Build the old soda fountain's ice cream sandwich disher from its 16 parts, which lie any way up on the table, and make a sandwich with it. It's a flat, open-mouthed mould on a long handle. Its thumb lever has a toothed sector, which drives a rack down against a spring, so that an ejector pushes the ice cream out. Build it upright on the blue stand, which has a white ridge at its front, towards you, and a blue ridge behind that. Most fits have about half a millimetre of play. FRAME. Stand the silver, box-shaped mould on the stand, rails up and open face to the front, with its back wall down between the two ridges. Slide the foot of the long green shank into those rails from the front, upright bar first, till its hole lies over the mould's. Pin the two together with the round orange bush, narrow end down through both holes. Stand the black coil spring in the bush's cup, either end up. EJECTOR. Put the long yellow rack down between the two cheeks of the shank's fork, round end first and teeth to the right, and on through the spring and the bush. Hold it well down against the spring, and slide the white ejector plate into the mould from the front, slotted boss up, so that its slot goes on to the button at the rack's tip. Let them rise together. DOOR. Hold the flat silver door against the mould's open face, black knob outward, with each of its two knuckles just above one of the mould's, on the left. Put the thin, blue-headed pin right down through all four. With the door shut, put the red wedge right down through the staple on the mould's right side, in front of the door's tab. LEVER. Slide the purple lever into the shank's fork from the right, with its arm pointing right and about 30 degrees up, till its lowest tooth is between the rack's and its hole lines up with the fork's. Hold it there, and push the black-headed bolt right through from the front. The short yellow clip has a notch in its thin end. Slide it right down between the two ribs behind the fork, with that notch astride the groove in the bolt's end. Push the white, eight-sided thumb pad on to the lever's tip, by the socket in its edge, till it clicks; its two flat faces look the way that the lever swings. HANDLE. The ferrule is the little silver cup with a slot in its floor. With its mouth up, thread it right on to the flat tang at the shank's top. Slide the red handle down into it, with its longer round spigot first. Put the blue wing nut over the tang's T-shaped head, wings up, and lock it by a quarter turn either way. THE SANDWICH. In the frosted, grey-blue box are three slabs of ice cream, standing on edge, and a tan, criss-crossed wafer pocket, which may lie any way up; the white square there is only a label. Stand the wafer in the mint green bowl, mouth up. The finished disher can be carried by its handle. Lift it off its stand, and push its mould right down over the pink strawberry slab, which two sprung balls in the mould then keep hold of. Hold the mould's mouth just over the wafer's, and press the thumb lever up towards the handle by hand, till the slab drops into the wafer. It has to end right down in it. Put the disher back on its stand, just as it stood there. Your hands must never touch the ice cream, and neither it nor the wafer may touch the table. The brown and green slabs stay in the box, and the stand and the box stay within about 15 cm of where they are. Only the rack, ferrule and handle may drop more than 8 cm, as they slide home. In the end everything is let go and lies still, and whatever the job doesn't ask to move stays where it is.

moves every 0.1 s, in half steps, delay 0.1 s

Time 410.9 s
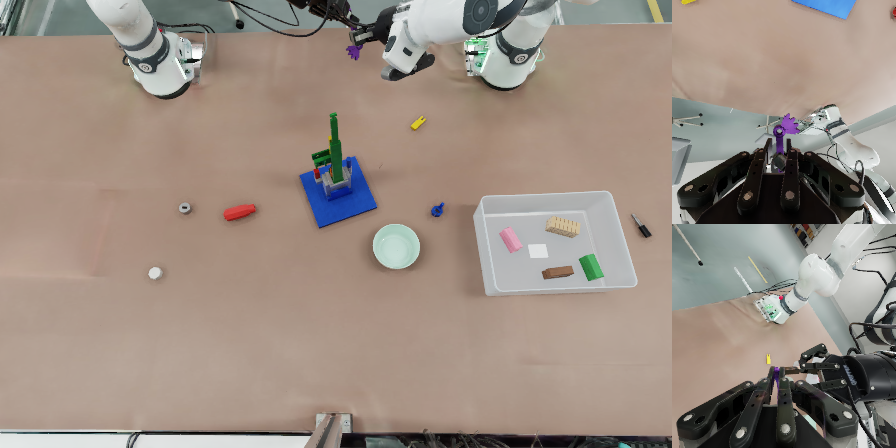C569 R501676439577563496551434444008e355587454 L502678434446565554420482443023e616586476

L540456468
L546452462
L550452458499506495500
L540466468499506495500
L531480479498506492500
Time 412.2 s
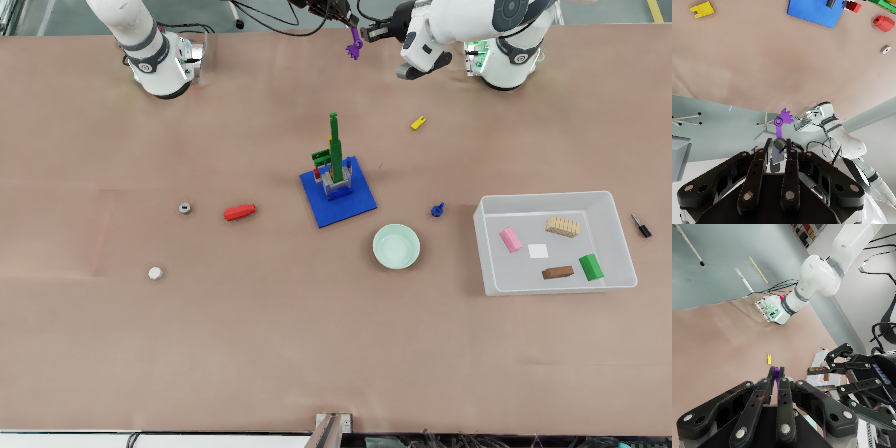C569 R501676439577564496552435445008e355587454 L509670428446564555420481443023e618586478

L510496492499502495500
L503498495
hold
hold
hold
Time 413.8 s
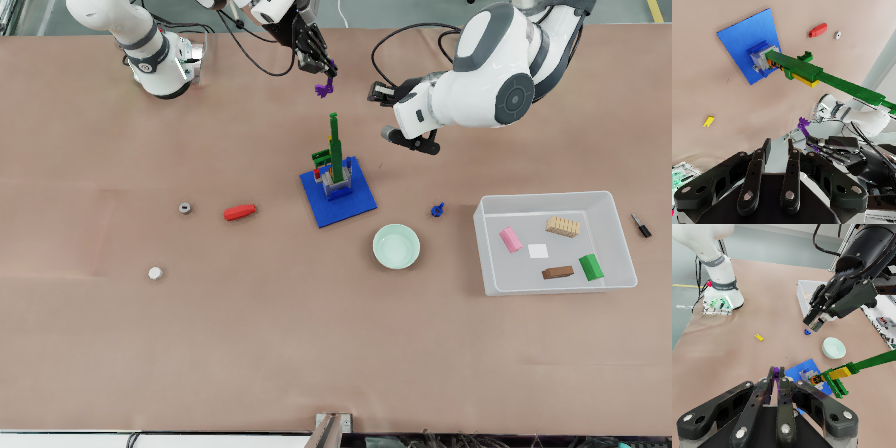C569 R487683405557580481479492403008e356586462 L512683387452569555418443501029e603591445

R457544391564610505492 L476556414478542526500
R459540400561606503492 L478558420479540525500
R460540407556604503492 L477562421479538525500
R462540415552600503492 L474564426479538525500
R463540420549598503492 L472568430480536526500
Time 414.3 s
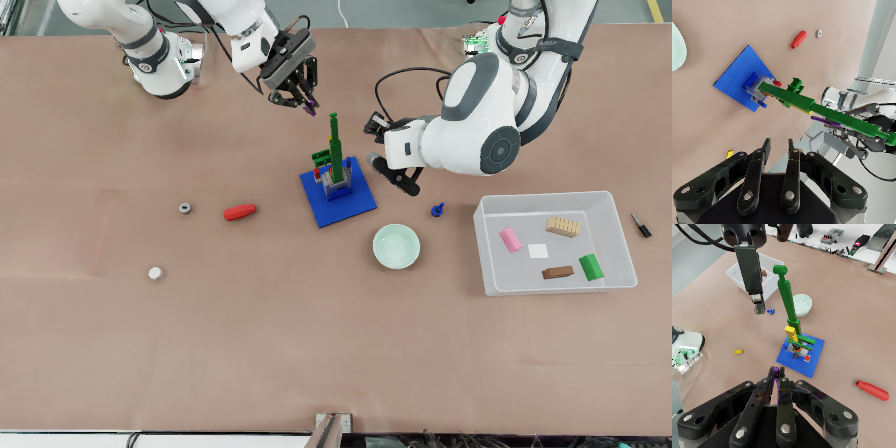C569 R475688387542589482424524440008e359586462 L510691373455571555430434527029e597598431

R466540427547592502492 L468570432481536524500
R469538431545590503492 L466574436481536524500
R468538432543590502492 L461580436481536524500
R469540435544592500492 L457584435480536526500
R469540438544592500492 L454586436480534526500
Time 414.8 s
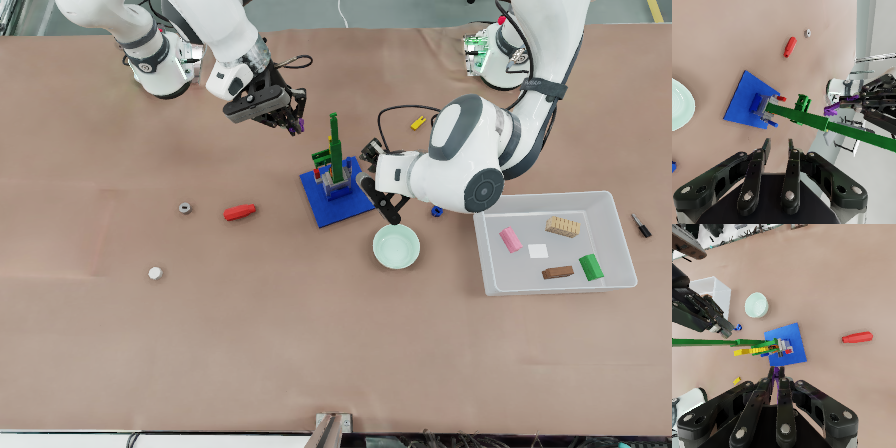C569 R466691375532594487405532498008e363587458 L507702362457572555446431548029e592607420

R468540440546592501492 L452588439480532526500
R471540443543588502492 L454578448483528520500
R472538444542586504492 L458568457485524517500
R478538447539582504492 L464554467489518514500
R480538451537580503492 L467542474490514513500
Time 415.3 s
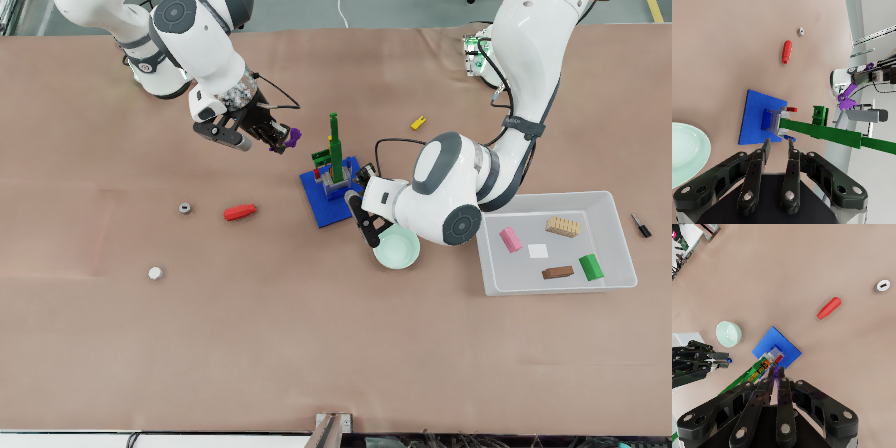C569 R457694367526596497419524553008e367588454 L503713353459573555461432562029e588617412

R481540454535578504492 L473534482493512512500
R480540456534576506492 L476528486494510510500
R487538460532570505492 L479524492495508509500
R492536463531564507492 L481522496496506507500
R503534472523550504492 L483522497496504507500
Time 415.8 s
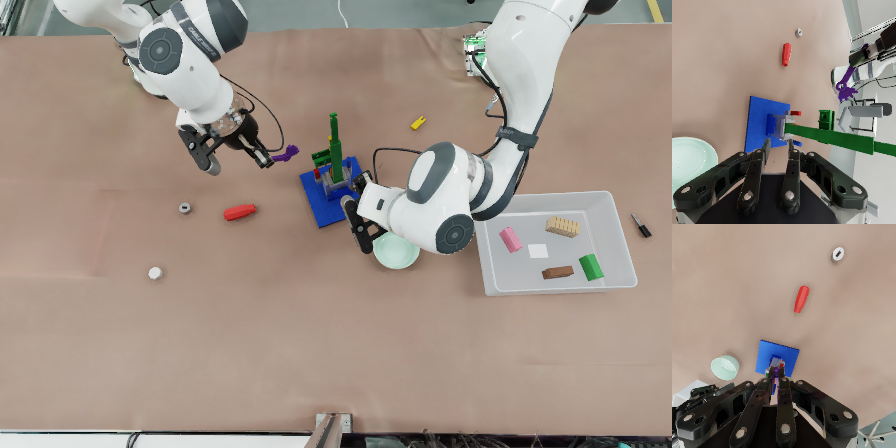C569 R452697362524597506448508585008e371590449 L501715351459573554465432564029e587620410

R513530478519540504492 L483522497499504506500
R520528486512526503492 L482522499499504506500
R522524490508518502492 L482522499499504506500
R521524492505514503492 L482522499499504506500
R518522492503512502492 L482522499499504506500
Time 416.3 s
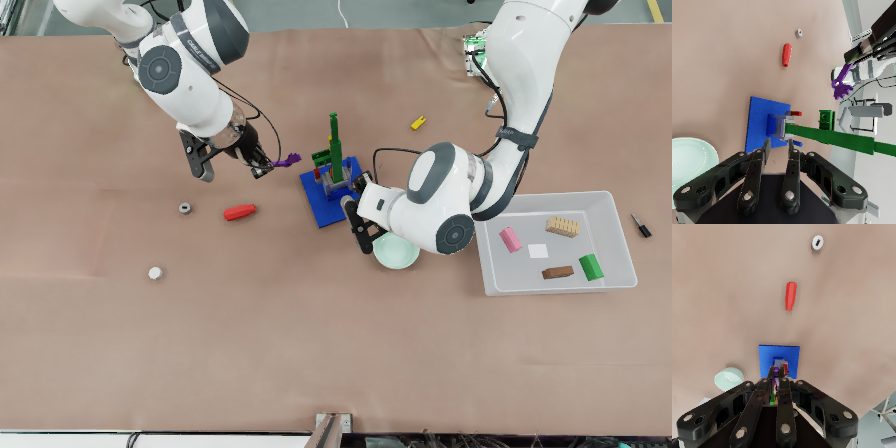C569 R453698360524597509460502591008e373591447 L501715351458573554465432564029e587621409

R517522494503510502492 L482522499499504506500
R515522495503510502492 L485520498499504506500
R513524494503510502492 L489514498
R513524494503510502492 L494506499
R513524494503510502492
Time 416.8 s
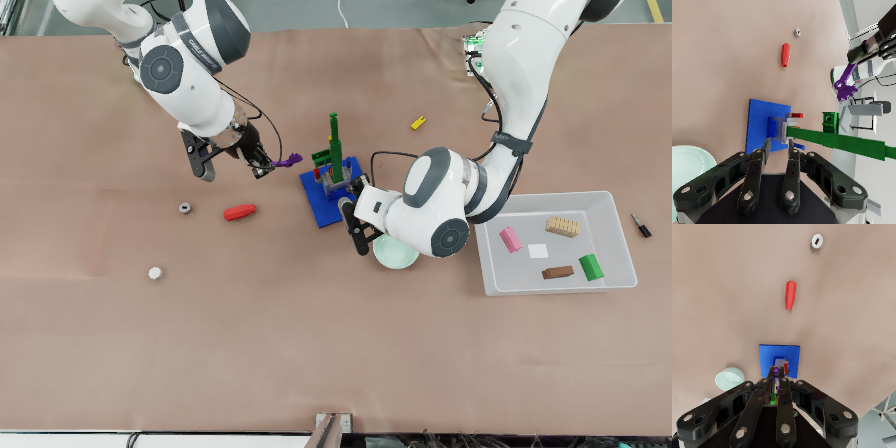C569 R453698360524597509460502592008e374591447 L499718351458572555467432565029e586623408

R513524494503510502492 L498496499
R513524494503510502492 L498496499
R511522493502508501492
R508516491
R504508489
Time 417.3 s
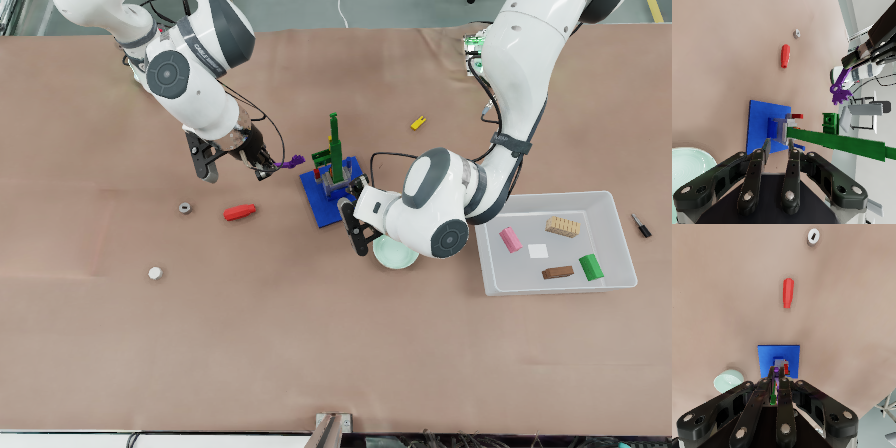C569 R455701361524597510463499593008e375592446 L499718351457572554468432566029e586623408

R502500489
R501496491
R500496493
R500498496
hold
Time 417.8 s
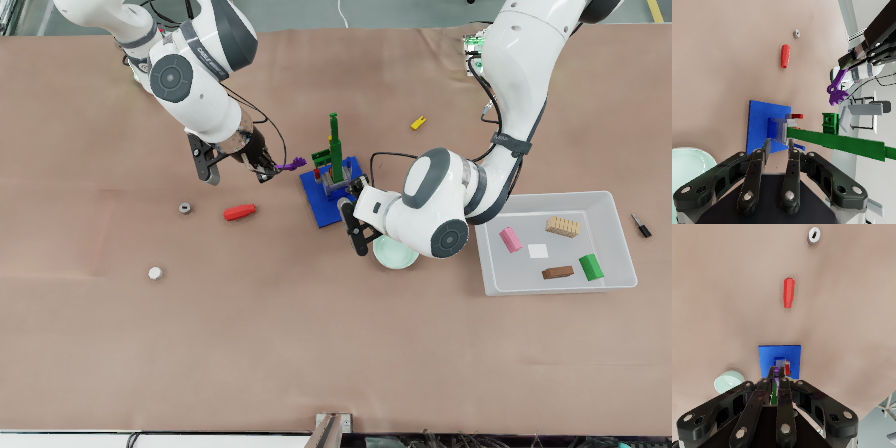C569 R455701360524597510464499593008e376592445 L499718351457572554468432566029e586623408

hold
hold
hold
R503500499
R503502502
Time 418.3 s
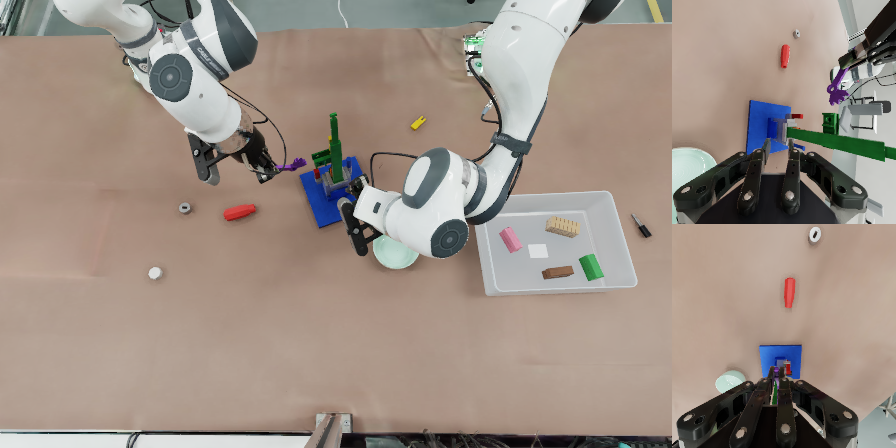C569 R455701359524597509464500593008e376592445 L499718351457572554468432566029e586623408

R506502506
R508502507
R508502507
R506502506
R505504503
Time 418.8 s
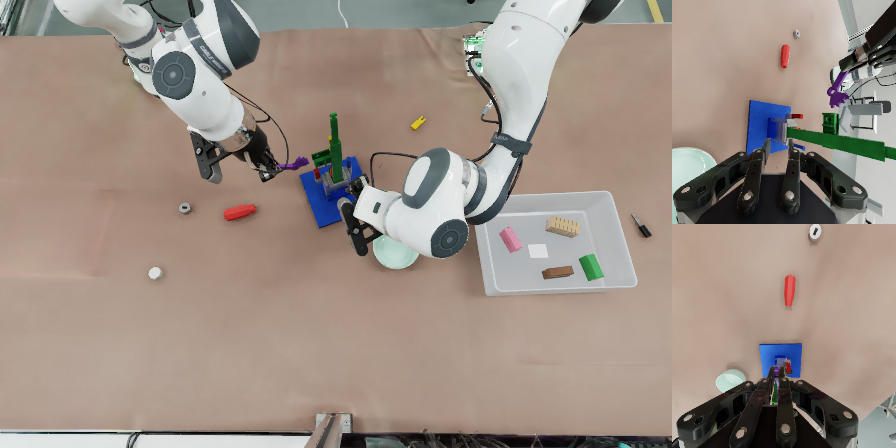C569 R457701360524597509464500593008e377592446 L499718351457572554468432566029e586623408

R503504502
R503504502
R502504501
hold
hold
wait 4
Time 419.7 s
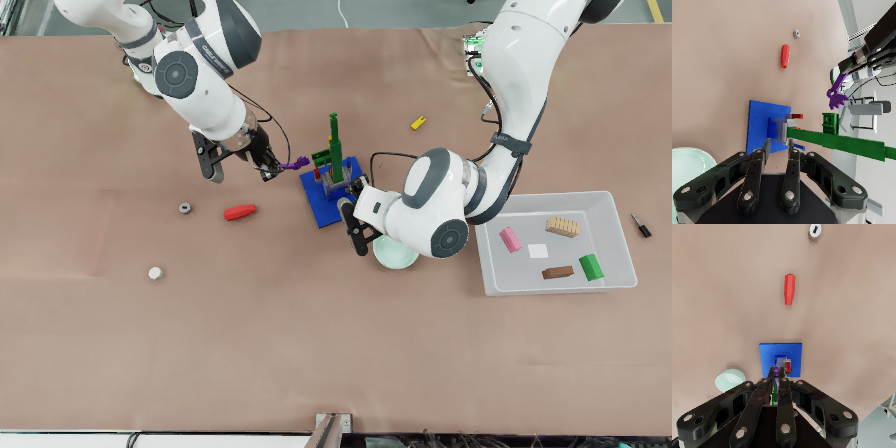C569 R457701360524597509464500593008e377592446 L499718351457572554468432566029e586623408

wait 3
R501498503
R503498502
R505500503
R505500503
R505500503499498502492
R505500503
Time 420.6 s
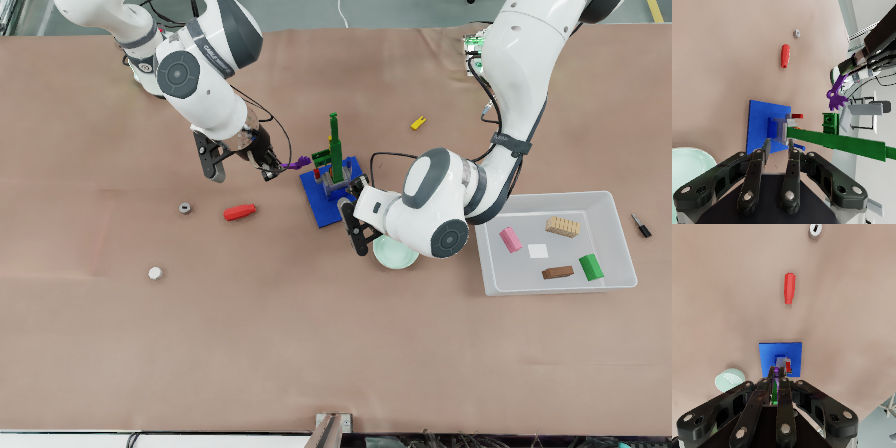C569 R458701361524597509464500593008e377593446 L499718351457572555468432566029e586623408

hold
hold
hold
hold
hold
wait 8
